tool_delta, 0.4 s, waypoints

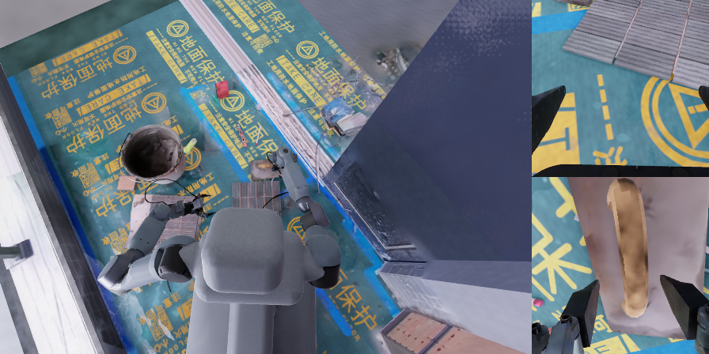R 52 1448 546, -17 96 22, 4 23 -97, 54. L -283 1401 289, 73 62 29, 37 0 -93, 101. Camera 1519, 1 95 30, 100 -1 0

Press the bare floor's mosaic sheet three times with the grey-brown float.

R505505535499502500497 L500500500500500500500
